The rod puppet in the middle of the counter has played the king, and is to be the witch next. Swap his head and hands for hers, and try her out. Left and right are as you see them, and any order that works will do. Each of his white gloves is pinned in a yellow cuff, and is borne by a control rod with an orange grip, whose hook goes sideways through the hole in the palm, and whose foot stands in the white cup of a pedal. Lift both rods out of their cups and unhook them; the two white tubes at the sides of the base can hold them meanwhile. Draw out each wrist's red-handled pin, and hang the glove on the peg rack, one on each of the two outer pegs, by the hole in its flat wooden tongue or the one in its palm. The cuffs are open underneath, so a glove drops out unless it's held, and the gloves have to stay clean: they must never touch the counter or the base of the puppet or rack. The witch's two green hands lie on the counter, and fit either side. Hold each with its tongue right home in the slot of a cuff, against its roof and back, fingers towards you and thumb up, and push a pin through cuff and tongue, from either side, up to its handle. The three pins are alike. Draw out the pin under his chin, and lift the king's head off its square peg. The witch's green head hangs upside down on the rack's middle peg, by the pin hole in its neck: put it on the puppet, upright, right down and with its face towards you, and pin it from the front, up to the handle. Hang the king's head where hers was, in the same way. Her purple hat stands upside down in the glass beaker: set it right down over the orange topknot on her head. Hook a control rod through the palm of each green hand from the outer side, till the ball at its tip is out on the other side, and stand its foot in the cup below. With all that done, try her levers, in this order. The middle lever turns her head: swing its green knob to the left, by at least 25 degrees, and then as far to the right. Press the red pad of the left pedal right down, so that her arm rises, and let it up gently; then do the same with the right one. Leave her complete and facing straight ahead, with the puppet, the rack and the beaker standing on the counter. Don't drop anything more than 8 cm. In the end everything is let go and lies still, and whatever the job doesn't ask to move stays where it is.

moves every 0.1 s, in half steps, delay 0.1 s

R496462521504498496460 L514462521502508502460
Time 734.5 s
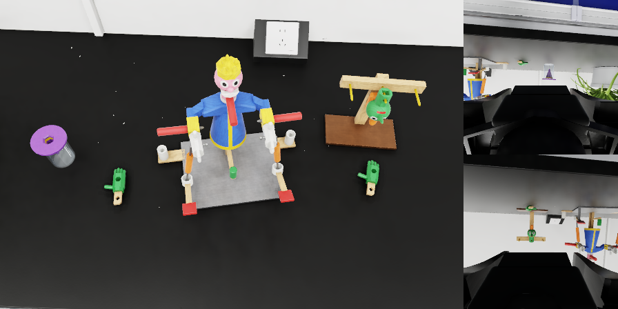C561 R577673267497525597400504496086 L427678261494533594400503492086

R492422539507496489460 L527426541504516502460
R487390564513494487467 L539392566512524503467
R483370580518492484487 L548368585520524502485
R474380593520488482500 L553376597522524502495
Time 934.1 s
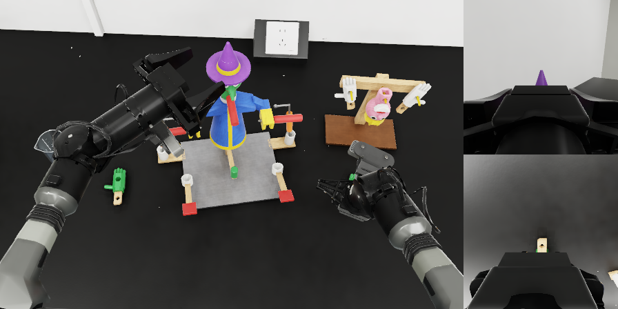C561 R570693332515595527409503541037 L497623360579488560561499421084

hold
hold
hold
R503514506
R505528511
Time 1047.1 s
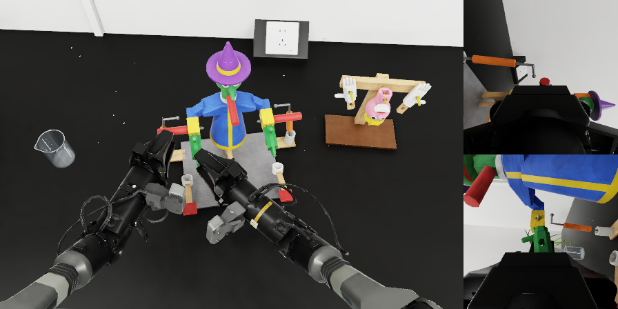C561 R492663339426490567496599510053 L477663351540502592501400501029

R577486486490504517485 L473502453494500479508
R570484494488504519492 L478504464491500477505
R566476499485502526500 L481508476487500471500
R567470503481500530500 L484512486484498466500
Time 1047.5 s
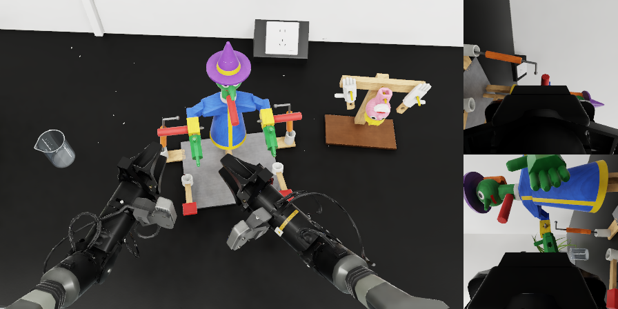C561 R504660337430487570487599505039 L473663344539502592492400506037

R549478503485500524500 L489510491487498471500
R551478506483500524500 L489514495485498470500
R557478510481500528500 L490516497482498466500
R566478517475500533500 L488520501479498458500
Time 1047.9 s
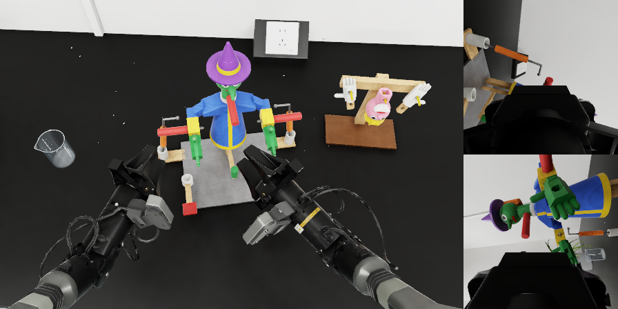C561 R513653338434483573472596497039 L471664343538503593476404513037

R569480521474500535500 L486526504477498456500
R567488525470500536500 L487532506475498456500
R563496527469500534500 L489536507475496458500
R560506532467500534500 L491534509475496458500
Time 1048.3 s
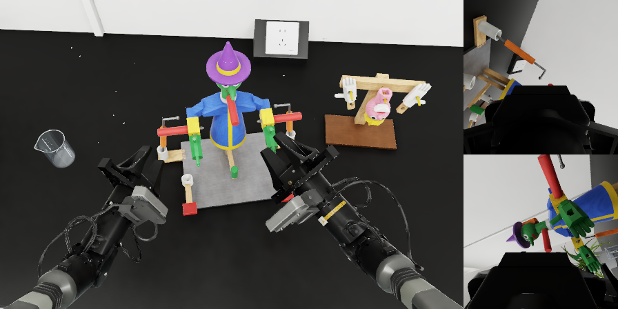C561 R525648341439480577453587485039 L470666344536505593454414523037

R558512534467500534500 L491534511475496458500
R555520538467502532500 L491532513475496458500
R551528543465504530500 L492532515475496458500
R547544547463504528500 L492532515475496458500
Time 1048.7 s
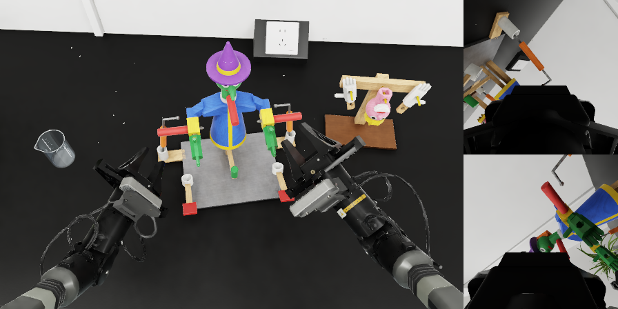C561 R534646346444481581436573473039 L469670346535508593434431531037

R546558551461504528500 L492532517475494458500
R542572552461506528500 L494532517475494458500
R538578550461506526500 L494532519475494458500
R530584551459506527500 L494532521477494458500
